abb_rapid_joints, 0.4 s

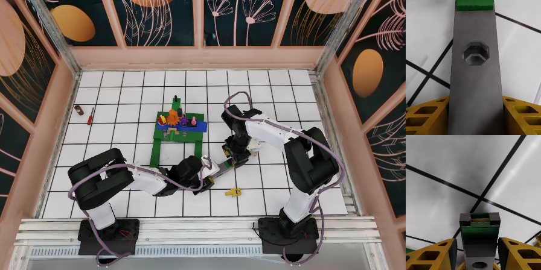R joints 31 101 65 -55 -11 91, 245 -125 53, -11 15 -98, -87 -48 2, 36. L joints -61 100 34 22 0 0, 190 -34 17, 34 -62 -71, -87 -49 1, 34. Camera -167 -5 967, 49 -1 -87, -1 -100 1
T_ROB_R: MoveAbsJ [31.2,101.4,65.4,-54.6,-10.6,91.3], vmax, fine, tool0;
T_ROB_R: g_MoveTo 36.1;
T_ROB_L: MoveAbsJ [-60.6,100.3,33.7,21.5,0.2,-0.3], vmax, fine, tool0;
T_ROB_L: g_MoveTo 33.9;

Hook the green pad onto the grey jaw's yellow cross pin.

T_ROB_R: MoveAbsJ [31.3,101.8,65.4,-54.8,-12.7,91.3], vmax, fine, tool0;
T_ROB_R: g_MoveTo 36.4;
T_ROB_L: MoveAbsJ [-60.6,100.3,33.3,21.8,0.4,0.1], vmax, fine, tool0;
T_ROB_L: g_MoveTo 0.0;
